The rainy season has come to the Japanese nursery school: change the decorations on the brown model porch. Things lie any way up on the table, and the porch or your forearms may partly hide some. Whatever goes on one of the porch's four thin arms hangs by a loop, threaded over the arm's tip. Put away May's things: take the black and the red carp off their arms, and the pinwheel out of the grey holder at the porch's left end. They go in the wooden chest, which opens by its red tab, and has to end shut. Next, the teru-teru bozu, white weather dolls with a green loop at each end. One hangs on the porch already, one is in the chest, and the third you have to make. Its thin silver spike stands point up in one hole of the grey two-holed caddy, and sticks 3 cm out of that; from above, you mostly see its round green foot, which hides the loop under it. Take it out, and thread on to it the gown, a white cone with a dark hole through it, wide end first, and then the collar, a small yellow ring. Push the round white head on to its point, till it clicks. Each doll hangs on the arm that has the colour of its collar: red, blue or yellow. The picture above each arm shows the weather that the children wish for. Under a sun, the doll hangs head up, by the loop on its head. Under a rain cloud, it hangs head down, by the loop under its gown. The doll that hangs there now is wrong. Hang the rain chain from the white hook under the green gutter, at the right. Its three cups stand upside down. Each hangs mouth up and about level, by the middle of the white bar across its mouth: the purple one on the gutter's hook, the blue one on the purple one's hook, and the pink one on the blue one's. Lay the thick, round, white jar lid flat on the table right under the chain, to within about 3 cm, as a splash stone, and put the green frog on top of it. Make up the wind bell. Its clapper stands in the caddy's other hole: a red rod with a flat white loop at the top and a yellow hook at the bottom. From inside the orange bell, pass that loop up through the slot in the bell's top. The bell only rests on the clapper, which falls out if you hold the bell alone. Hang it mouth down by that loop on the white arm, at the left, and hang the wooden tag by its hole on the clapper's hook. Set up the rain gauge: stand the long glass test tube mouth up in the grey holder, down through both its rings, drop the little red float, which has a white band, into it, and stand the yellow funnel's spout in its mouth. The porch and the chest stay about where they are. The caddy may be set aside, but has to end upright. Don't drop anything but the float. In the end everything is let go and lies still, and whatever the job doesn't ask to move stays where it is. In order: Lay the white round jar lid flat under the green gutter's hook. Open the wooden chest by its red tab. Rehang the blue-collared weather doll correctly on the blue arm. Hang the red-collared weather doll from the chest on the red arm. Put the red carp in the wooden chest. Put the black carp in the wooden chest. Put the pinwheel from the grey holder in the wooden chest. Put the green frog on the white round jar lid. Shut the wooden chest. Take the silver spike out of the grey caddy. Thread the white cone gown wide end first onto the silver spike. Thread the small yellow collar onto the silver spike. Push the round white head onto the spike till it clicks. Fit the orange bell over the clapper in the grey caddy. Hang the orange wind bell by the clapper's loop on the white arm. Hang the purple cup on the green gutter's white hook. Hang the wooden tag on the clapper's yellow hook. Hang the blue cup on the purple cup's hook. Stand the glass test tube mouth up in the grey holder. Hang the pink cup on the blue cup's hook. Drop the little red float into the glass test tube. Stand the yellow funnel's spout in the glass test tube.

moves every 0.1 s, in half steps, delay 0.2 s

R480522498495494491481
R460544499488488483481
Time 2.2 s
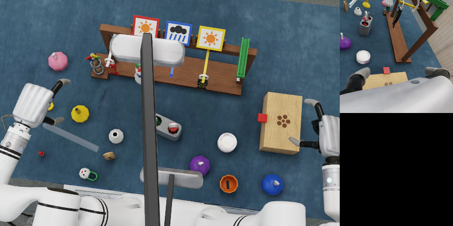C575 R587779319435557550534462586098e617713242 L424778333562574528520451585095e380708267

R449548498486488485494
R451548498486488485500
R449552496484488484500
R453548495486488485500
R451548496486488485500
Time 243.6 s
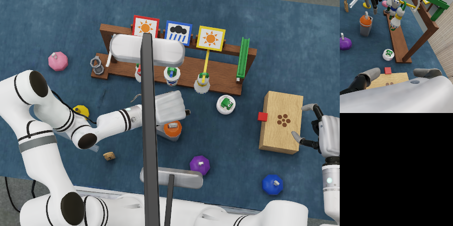C575 R587779319435557550534463586061e616713233 L498800329505600503597494525050e424702316

L506488499524526513500
L504494500513514509500
L502498500502504504500e514492500
hold
hold
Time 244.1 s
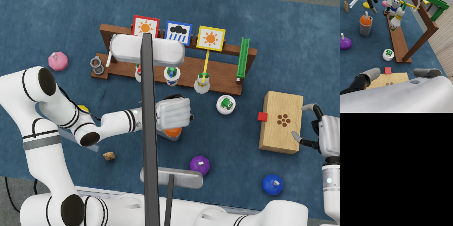C575 R587779319435557550534463586061e616713233 L499798329498599517600501509050e429698317

hold
hold
L501510478
L501518460
L502522449
L501524476498498498491
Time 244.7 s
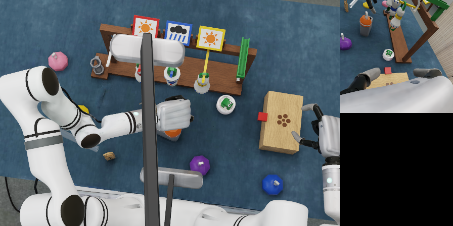C575 R587779319435557550534463586061e616713233 L500799325498598518600501508050e430700317

L499526494500498498491
L498526502
L500520500
L500516500
L500510500
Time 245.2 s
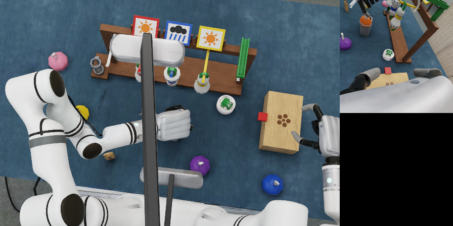C575 R587779319435557550534463586061e616713233 L500805323498598518600500509042e431707319

L500510498
L500512498
L500514500
L500512500
L500508498
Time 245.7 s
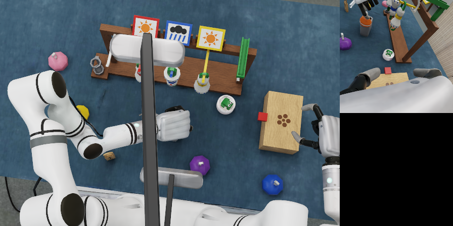C575 R587779319435557550534463586061e616713233 L500807324498598518600500509042e431710319

L500504496
L500502498498502500461
L500502498498502500461
L500502500500500500480
L500502498500500500480
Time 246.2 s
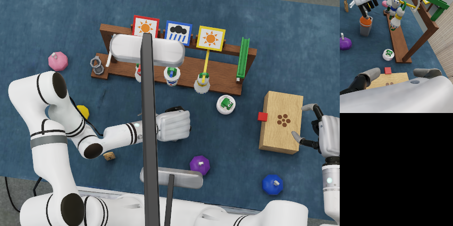C575 R587779319435557550534463586061e616713233 L500808323498598517600500509025e431711319

L500502498500500500480
hold
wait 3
L500474498
L500448498
L502432504
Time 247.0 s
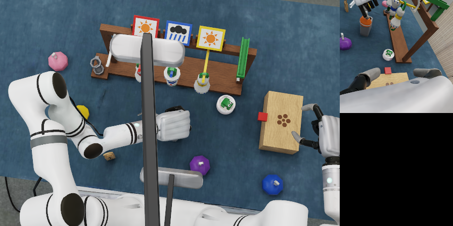C575 R587779319435557550534463586061e616713233 L499807323498599517600501509025e431708318

L502432504
L495432509500500498490
L485432514501500494490
L463452524503502490490
L445472532500502486490
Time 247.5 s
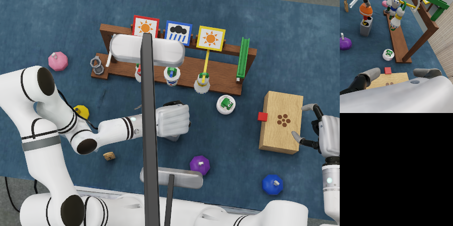C575 R587779319435557550534463586061e616713233 L498790324500599516600499509025e426694314

L438484539503502488490
L440482537503502488490
L438480537502502486490
L440480537502502486490
L440480535502502486490
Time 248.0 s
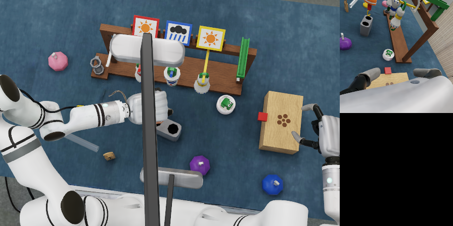C575 R587779319435557550534463586061e616713233 L483785331513598514599485508025e413690308

L438478535502502486490
L442480535500502486490
L443480533500502486490
L443480531500504486490
L447484528501502488490
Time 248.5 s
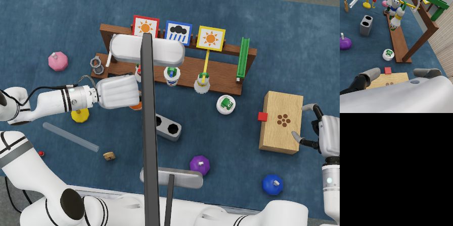C575 R587779319435557550534463586061e616713233 L468780340526596512596473507025e406694305

L468488518503502492490
L475490513501502492490
L475488513499502492490
L476490515501502494490
L481490512501502494490
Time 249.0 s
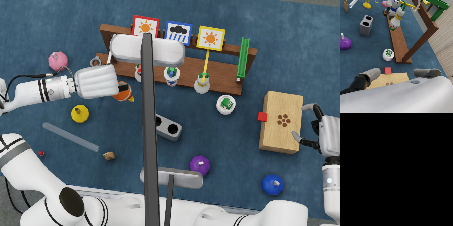C575 R587779319435557550534463586061e616713233 L458778345534593511593465506025e403701305

L485492510501502494490
L489492507
L491494505500500496490
L491492505
L491492507502500496490
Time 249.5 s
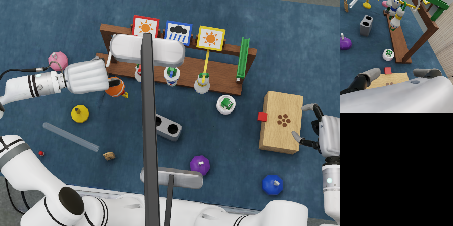C575 R587779319435557550534463586061e616713233 L454777347538592510592462506025e402705305

L491492509
L494494505
L500494502
L502496502
L502496502
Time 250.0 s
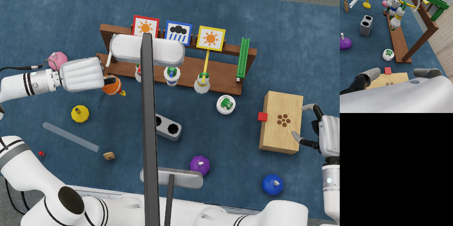C575 R587779319435557550534463586061e616713233 L452776348539592511592460506025e401707304

L502496502
L502496502
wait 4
L501498508501500512490
L504498516503500524490
L504498518505500530490
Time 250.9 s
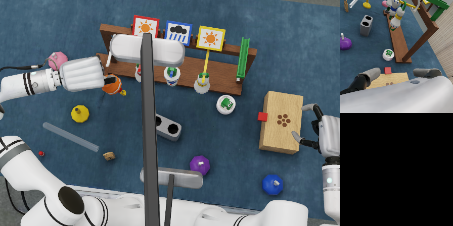C575 R587779319435557550534463586061e616713233 L452776349537592511593463506025e402704304

L504500516505500530490
L504500516505500530490
L504498518506500532490
L502500518506500532490
L502500520506500532490
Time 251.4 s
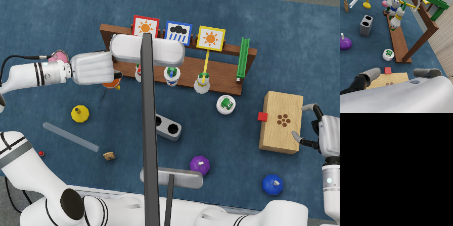C575 R587779319435557550534463586061e616713233 L454775353512598515599488505025e408690305

L503500522502500520490
L503500524501500506490
L501504524
L503504522
L504502518
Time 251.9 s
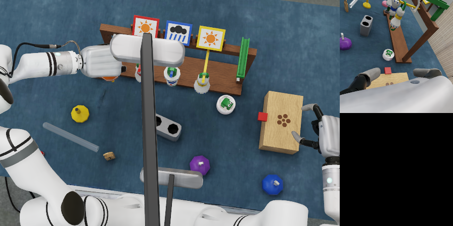C575 R587779319435557550534463586061e616713233 L454776359498598517600501505025e414684305

L503504512
L503506510
L503506510
L501508508
L501508508
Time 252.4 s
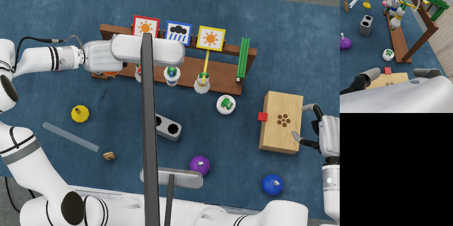C575 R587779319435557550534463586061e616713233 L455777362498598518600501505025e415686307

L501508508
L501504506
hold
hold
hold
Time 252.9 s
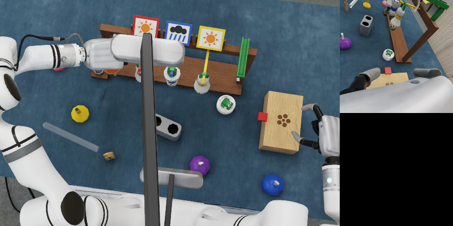C575 R587779319435557550534463586061e616713233 L455778364498598518600501505025e415688308

L500502498500500500530
L500502498500500500530
L500502498500500500520
L498500500500500500505
hold
hold
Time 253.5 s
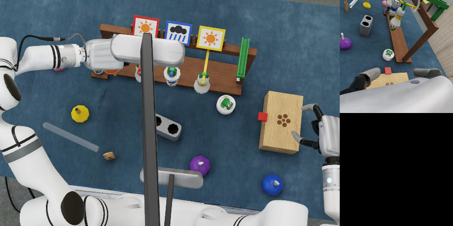C575 R587779319435557550534463586061e616714233 L455778364498598518600501505044e415687308

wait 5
R485510494507494487524 L499470494
R470518487513486476524 L501442488
R473516489508488485513 L503448494
R472516487508488483505 L490472485499490490513
R466520484513484474500 L477482472496478482513
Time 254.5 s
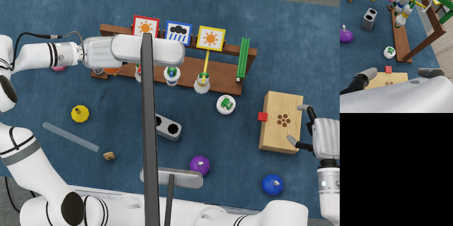C575 R583781317438561549523455586076e616719232 L455770362499598518600501505044e414683305

R458526481515480474500 L468490469494472479508
R458526481515480474500 L472496471493472477505
R455524479515480472500 L473502473493470475500
R455524479517480472500 L473502473493470475500
R457524479517480474500 L473504475493472475500
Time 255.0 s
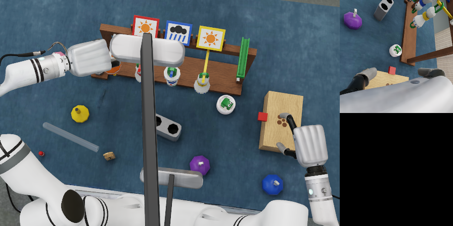C575 R573787313447570548495441581076e614728232 L449769355514598514594483528054e407682299

R455526479515480474500 L475506477493472475500
R455526479515482472500 L475512477493472477500
R455526479517482474500 L473516475491472477500
R455526479517480474500 L471516475491472475500
R455528479515480472500 L471516475493472475500
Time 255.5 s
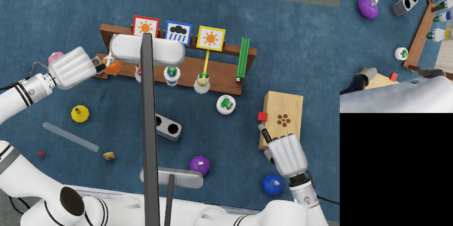C575 R563794307458575551466435568076e611736233 L442771348532594513578466552054e399688295

R457528477515480474500 L471516473493470475500
R457530477515480474500 L469514471493470475500
R455528477517480472500 L466510470493472475500
R455528477517480472500 L466510470493472477500
R457530475515480474500 L467510472493472475500
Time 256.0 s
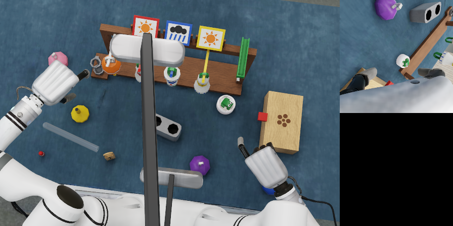C575 R553801302470576557438439549076e609743234 L433775341548586518553455572054e391698290

R457530475515480474500 L467510472493472475500
R457530475517480474500 L467512472495472474500
R457530475517480474500 L467514472495472474500
R457532475515480472500 L480510482496484486500
R459532475515480472500 L494502497
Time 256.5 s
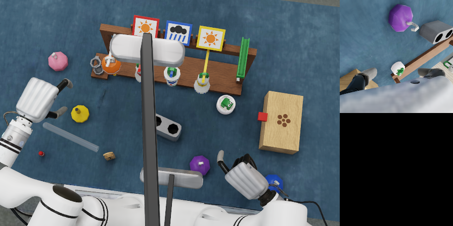C575 R543808296478573565417451528076e606747236 L425778334561574527522451584054e385707283

R459532477515480474500
R459536479517480474500
R461538480517480472500
R463540480515480472500
R466538484513482474500
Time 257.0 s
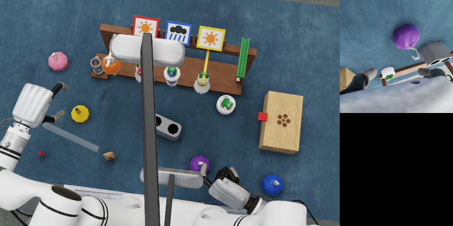C575 R533817291485567573404472506076e604751238 L424778333562574528520451585054e384710281

R470534487512484479500
R477528491510488485500
R487516493505494491500
R489514495503494494500e499504522
R487514495505494491500e497504527
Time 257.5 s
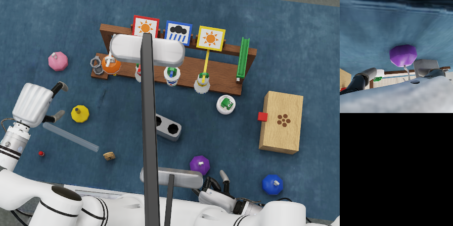C575 R527824288488561578401489493076e603753241 L424778333562574528520451585054e384710281

R487514495505494491500
R489512495503494494500
R492512497503496494500
R491512495503496494500
R489512495503496494500
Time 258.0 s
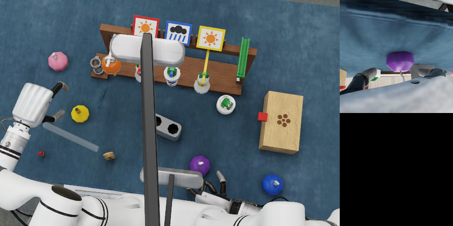C575 R525827288488559580401497487076e602754244 L424778333562574528520451585054e384710282

R492508497504496496500
R496504498
hold
hold
hold
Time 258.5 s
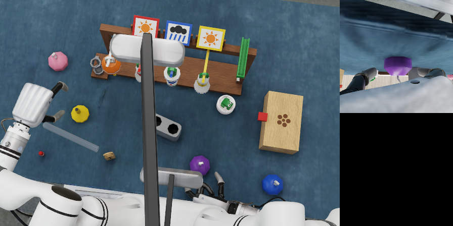C575 R524829287488558581401500485076e601755245 L424778333562574528520451585054e384710282

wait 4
R497508512
R497516523
R497516525
R496512521
R498508516
R499504510
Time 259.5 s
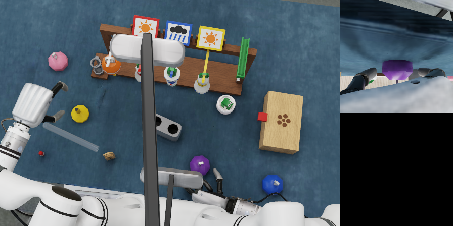C575 R523832291488557581401500485076e599757247 L424778333562574528520451585054e384710282

R499506510500500500493
R499508512500500500493
R500508514
R498508514
R499504510
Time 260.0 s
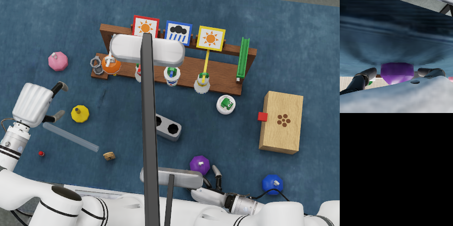C575 R522834293487557581401501484076e598759249 L424778333562574528520451585054e384710282

R500500504
R502500502500500500460
R502500502500500500460
R502500502500500500460
R500500500498502500460
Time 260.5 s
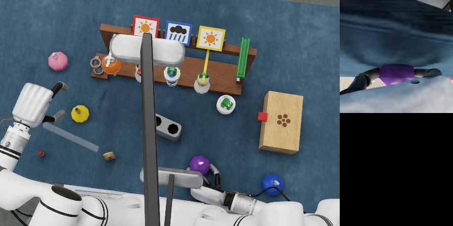C575 R522835294487557581401501484061e597760250 L424778333562574528520451585054e384710282

R500500500500502500460
hold
Re501498508
Re501498508
hold
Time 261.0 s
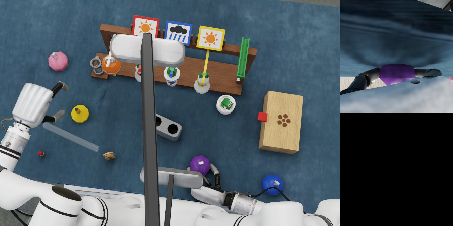C575 R523835295488557581401501485061e597760250 L424778333562574528520451585054e384710282

hold
hold
hold
R500470500
R500442500
R507438505491500507490
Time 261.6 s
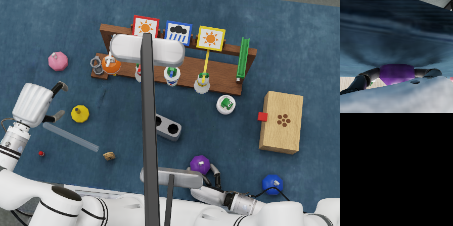C575 R522832294488557581401500485061e598758251 L424778333562574528520451585054e384710282

R509448511483502514490
R510464515482502520490
R510476517479502525490
R510482517477502525490
R510480515477502527490
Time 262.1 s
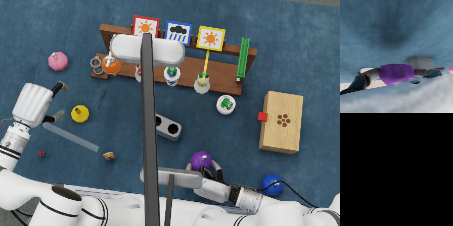C575 R523821296479567572402483487061e604751254 L424778333562574528520451585054e384710282

R510482515477502527490
R508482515479502527490
R510480517479500527490
R510480515477500527490
R510480517477502527490
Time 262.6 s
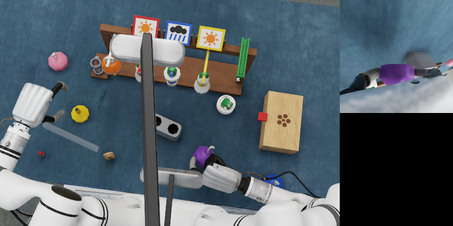C575 R525816300462574555410457496061e602752259 L424778333562574528520451585055e384710282

R510480517477502527490
R510478519479502525490
R510478519479502525490
R510478519477502527490
R510476521477502527490
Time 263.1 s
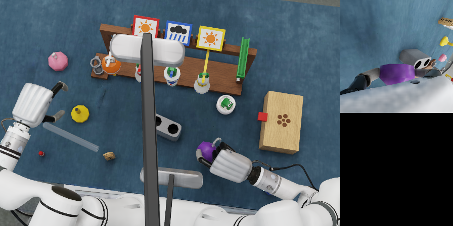C575 R528811303444574538423437510061e598755262 L424778333562574528520451585055e384710282

R510476521479502525490
R510476521479504525490
R510474521477504527490
R510474521477502527490
R510474521477502525490
